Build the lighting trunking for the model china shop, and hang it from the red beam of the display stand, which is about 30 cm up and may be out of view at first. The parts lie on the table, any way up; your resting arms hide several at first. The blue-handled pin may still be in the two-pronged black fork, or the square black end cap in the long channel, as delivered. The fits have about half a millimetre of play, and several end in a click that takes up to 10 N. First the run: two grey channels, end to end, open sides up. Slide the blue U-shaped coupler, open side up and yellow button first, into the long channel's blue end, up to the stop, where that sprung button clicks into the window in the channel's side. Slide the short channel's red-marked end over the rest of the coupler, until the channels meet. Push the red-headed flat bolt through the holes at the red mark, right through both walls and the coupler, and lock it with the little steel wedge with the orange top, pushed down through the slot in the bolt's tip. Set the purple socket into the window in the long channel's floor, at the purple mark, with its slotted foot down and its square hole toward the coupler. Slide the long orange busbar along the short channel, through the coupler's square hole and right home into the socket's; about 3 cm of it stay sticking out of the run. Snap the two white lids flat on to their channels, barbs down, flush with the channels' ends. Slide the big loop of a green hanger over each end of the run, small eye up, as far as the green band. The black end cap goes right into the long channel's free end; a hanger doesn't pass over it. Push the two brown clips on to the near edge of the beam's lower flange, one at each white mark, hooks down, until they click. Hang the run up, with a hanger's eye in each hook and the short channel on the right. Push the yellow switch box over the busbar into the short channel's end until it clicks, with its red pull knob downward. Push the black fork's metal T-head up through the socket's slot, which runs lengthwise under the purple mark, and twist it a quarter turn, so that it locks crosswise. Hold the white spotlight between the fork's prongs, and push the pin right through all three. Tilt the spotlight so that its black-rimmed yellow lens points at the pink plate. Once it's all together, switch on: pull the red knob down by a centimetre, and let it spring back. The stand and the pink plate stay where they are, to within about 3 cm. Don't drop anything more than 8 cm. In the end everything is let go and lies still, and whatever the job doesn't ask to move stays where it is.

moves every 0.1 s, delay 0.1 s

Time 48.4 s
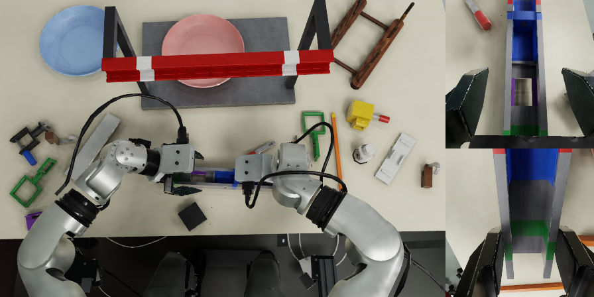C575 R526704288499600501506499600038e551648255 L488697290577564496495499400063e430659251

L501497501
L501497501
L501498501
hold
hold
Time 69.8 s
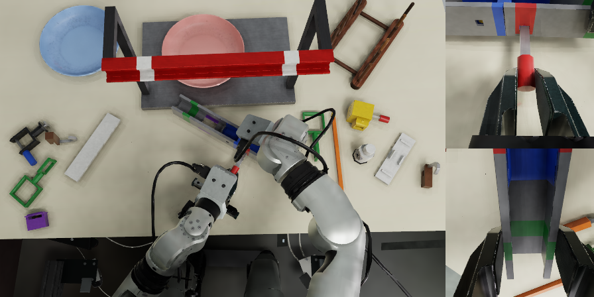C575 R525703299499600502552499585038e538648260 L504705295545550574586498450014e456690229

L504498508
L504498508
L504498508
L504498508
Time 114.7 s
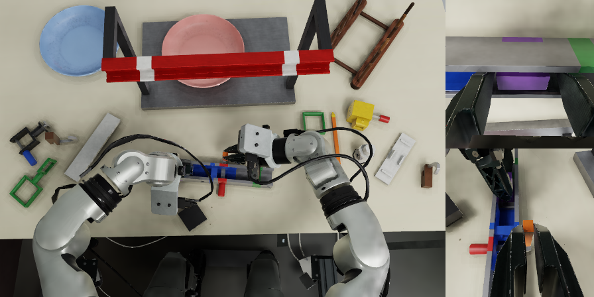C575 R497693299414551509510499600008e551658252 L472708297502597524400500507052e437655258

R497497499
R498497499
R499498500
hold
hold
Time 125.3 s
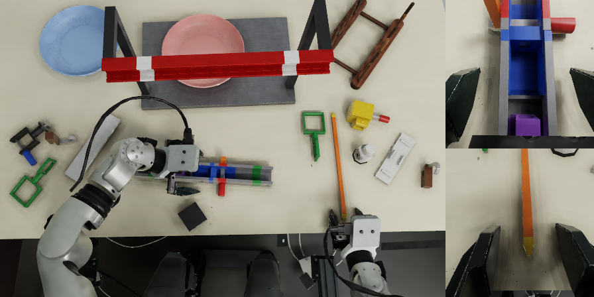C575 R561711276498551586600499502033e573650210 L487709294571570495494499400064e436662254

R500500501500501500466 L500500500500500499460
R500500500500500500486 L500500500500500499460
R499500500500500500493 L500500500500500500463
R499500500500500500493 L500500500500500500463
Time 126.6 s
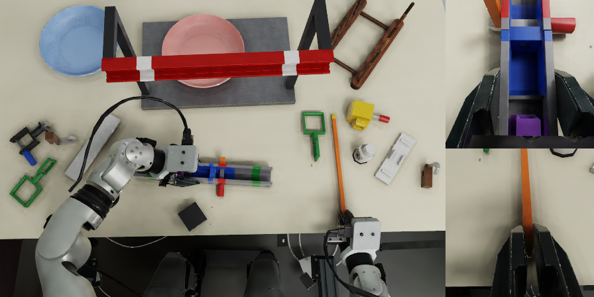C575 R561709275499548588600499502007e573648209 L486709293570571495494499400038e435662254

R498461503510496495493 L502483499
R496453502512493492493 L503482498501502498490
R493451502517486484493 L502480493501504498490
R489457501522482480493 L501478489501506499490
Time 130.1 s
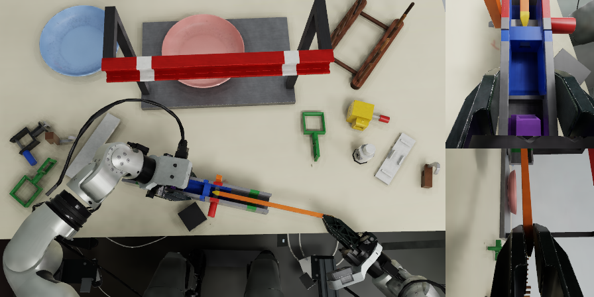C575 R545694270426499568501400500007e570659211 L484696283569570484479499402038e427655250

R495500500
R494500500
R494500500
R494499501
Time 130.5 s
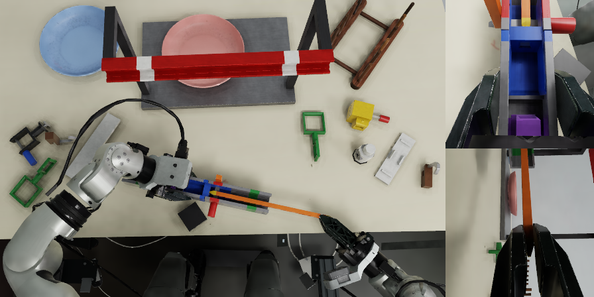C575 R543694270426499568501400500007e570659211 L484696283569571484479499402038e427655250

R494500501
R492500501
R491500501
R491500501
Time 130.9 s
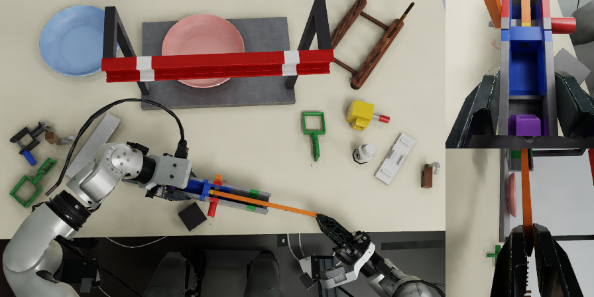C575 R542694271426499568502400500007e570659211 L484696283569571484479499402038e427655250

R491500501
R491501501
R491500501
R491500501
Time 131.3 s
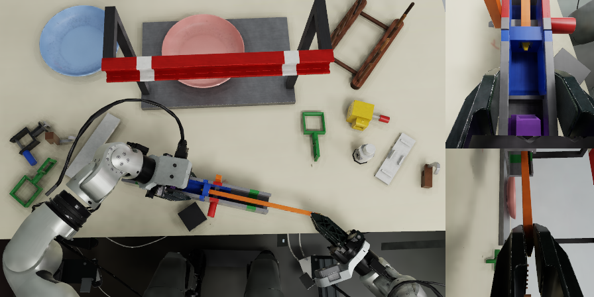C575 R539694271426499568501400500007e570660210 L484696283569571484479499402038e427655250

R490500501
R491501502
R491501502
R490500501
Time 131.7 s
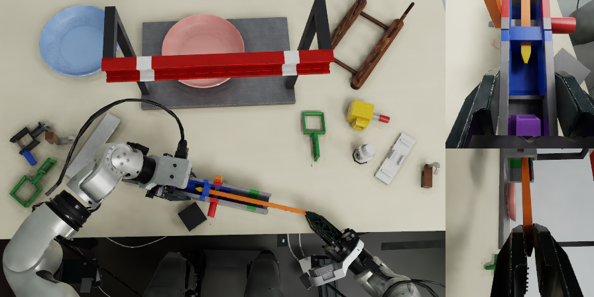C575 R536694272426499568502400500007e570660210 L484696283569571484479499402038e427655250

R490500501
R490500501
R491500502
R491500501
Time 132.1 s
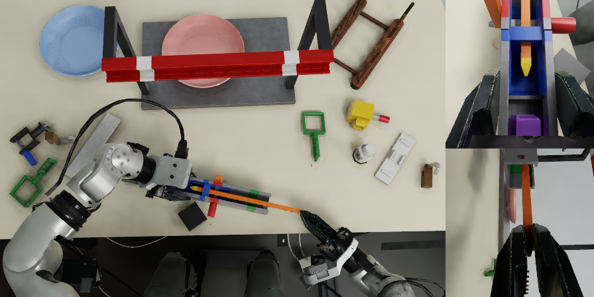C575 R534694273426499568501400500007e570661209 L484696283569571484479499402038e427655250

R491500501
R490500501
R490500501
R490500501
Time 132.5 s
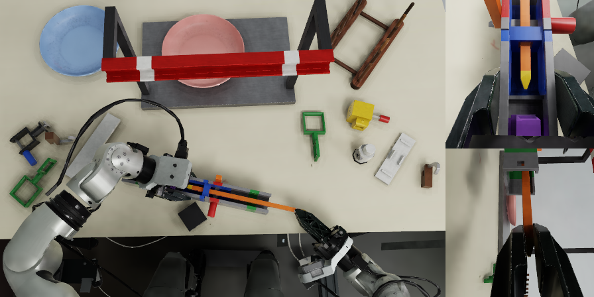C575 R531694273426499568501400500007e569661209 L484696283569571484479499402038e427655250

R490500501
R490500501
R490500501
R489500501
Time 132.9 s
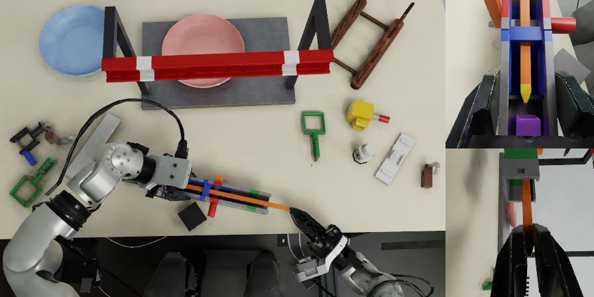C575 R529694274426499568501400500007e569662209 L484696283569571484479499402038e427655250

R490500501
R490500501
R489500501
R489500501
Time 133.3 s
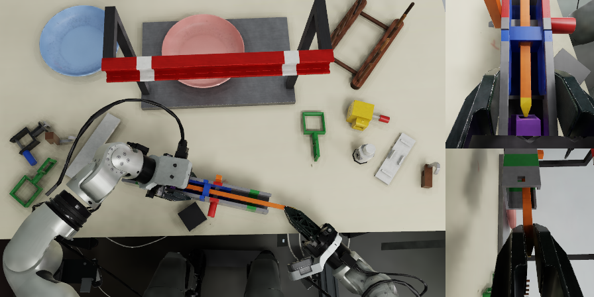C575 R526694274426499568501400500007e569663209 L484696283569571484479499402038e427655250

R489500501
R489500501
R490500501
R490499501
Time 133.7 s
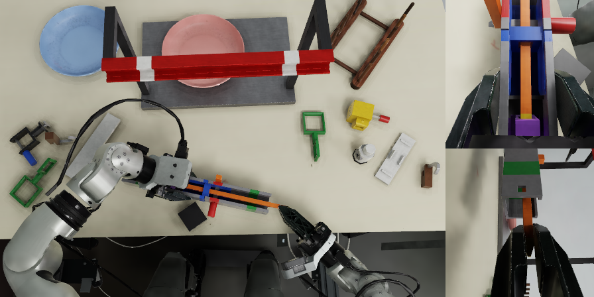C575 R524694275426499568502400500007e568664209 L484696283569571484479499402038e427655250

R489499501
R489499501
R491500500
R493500500
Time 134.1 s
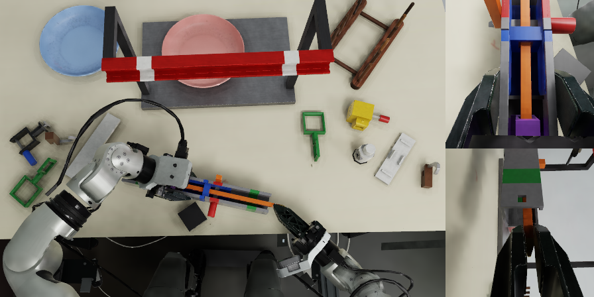C575 R521694275426499568501400500007e568665209 L484696283569571484479499402038e427655250

R493499500500499501493 L502499500
R493499499 L504499499500501499490
R493499499 L505498498
R493499499500499502493 L505498497500502498490
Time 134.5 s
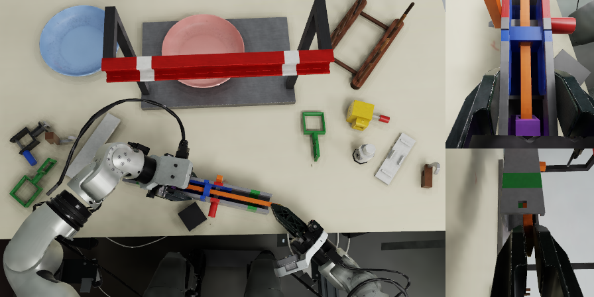C575 R520694276426499568502400500007e567665209 L484696283569570484479499402038e427655250

R493498499 L506497497
R500500500500500500493 L500500500500500500490
hold
hold
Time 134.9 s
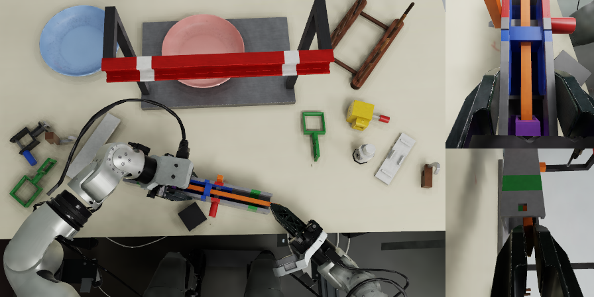C575 R520694276426499568502400500007e567666209 L484696283569570484479499402038e427655250

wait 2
R498500500
R498499500
R497499499500499501493 L502499499
R495498499 L504498498500501499490
R495498498501498502493 L506498497500502498490
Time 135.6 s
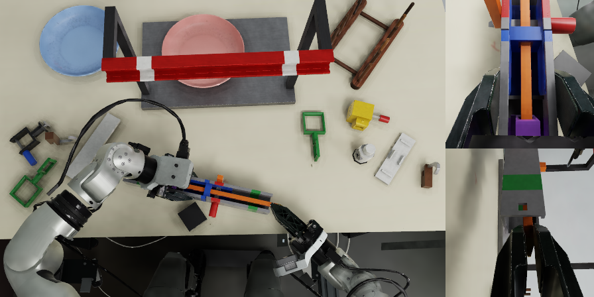C575 R520694276426499568502400500007e567666209 L484696283569571484479499402038e427655250

R494497498501498502493 L508497496500503497490
R493497498501497502493 L509496495500503497490
R492496497501497503493 L511496495500504496490
R490496496501496503493 L512495494500504496490
R500500500500500500493 L500500500500500500490
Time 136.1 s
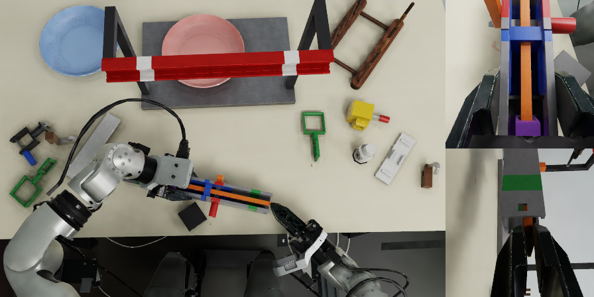C575 R520694276426498568502400500007e567666209 L484696283569571485479499402038e427655250

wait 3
R499500499500500500516
R499500499500500500516
R499498500501500501513
hold
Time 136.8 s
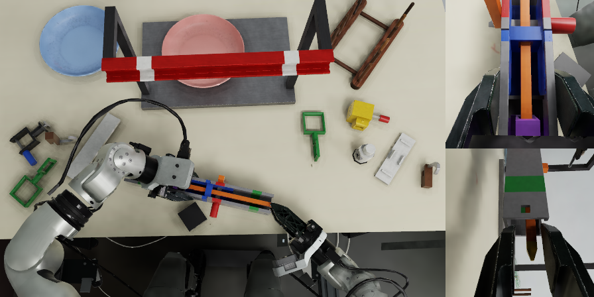C575 R520694276427499568502400500022e567666209 L485696283569570484478499402038e427655251

hold
hold
hold
R505499495
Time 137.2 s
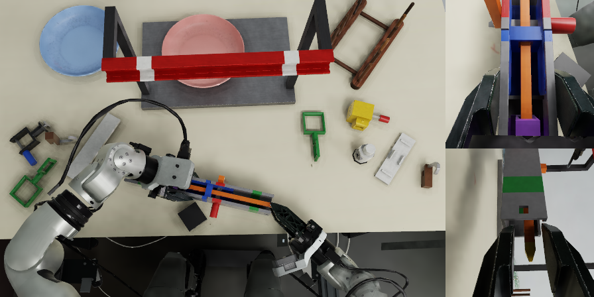C575 R520694276426498568502400499022e567665209 L485696283569570484478499402038e427655251

R510498491
R516497490500500497500
R518494493501500496500
R532495499502503488500 L500505503
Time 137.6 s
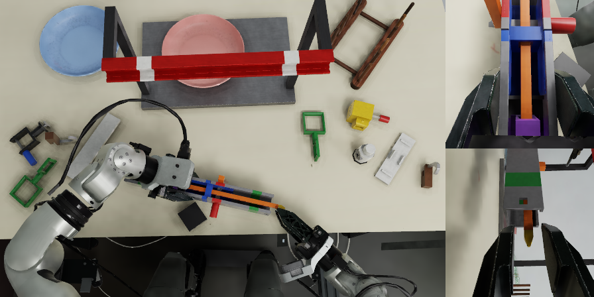C575 R525694272426500568499400500022e569661208 L485696283569570484478499402038e427656251

R545495504503505480500 L500510506
R562496510504508470500 L500516509
R572495515506510464500 L498521510
R577495518507511460500 L497521508501500500490
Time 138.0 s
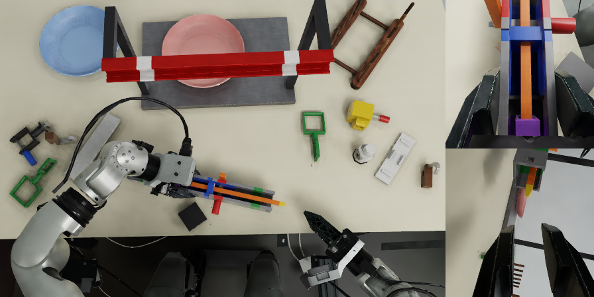C575 R543694273434523572467405500022e572649208 L486699285570569484479499402038e429657252

R576494520508511459500 L497519507
R575494521508511458500 L497515505
R575495521507511457500 L498513503
R576496519506511457500 L497512502
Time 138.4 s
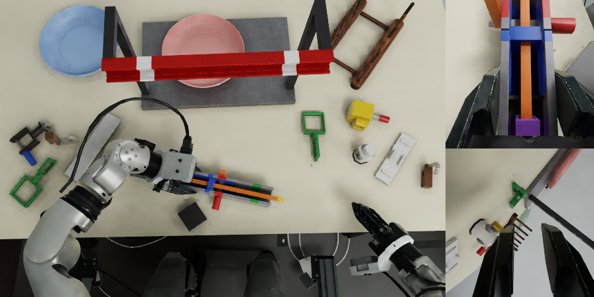C575 R568693278459544580428431501022e573640210 L485704288571569485479501402038e432660253

R578496518506511456500 L498511501
R579497516505511457500 L499511500
R579499512504511458500 L498511499
R570500507502510463500 L499511498
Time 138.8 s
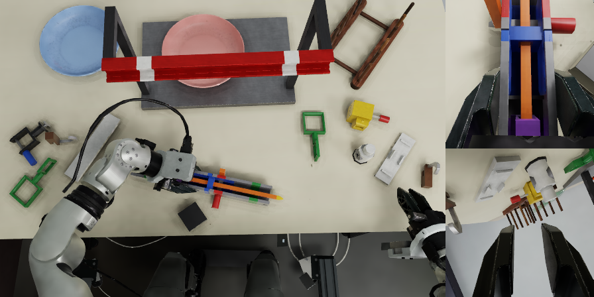C575 R592692285491549587404471507022e573642213 L485706289571569485479501402038e433661253

R560501503500509469500 L499511498
R539500499499506480500 L499508498
R523499497498504489500 L498506498
R512497496499502495500 L498505498
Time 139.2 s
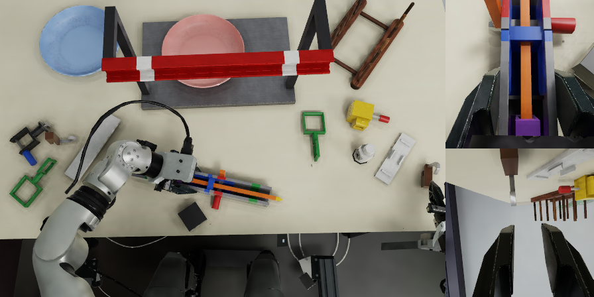C575 R605693286509549587401495512022e573648215 L485708288571569485479500402038e434662253

R509496498500502497500 L499504498
R509495499500502497500 L499504498
R508495499500502497500 L499504497
R506495500 L500503497
